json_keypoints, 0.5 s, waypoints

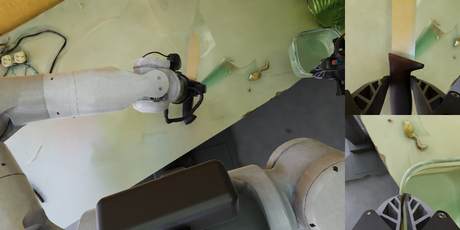R 193 -487 79, 19 22 -96, 95 -27 12, 2. L 267 -122 69, 6 -41 -91, -40 -85 35, 29. Camera 105 -20 812, 15 -5 -99, -33 -95 0
{"right": {"points": [170.9, -513.3, 194.0, 182.5, -484.1, 77.7, 203.8, -490.2, 80.4]}, "left": {"points": [259.3, -73.1, 178.4, 256.9, -142.5, 77.6, 276.3, -101.1, 60.4]}}

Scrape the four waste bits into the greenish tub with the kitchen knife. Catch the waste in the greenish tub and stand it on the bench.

{"right": {"points": [147.6, -524.3, 193.4, 157.0, -494.5, 77.1, 176.5, -498.2, 79.5]}, "left": {"points": [264.1, -79.2, 176.1, 261.5, -138.0, 71.0, 270.8, -121.9, 63.7]}}
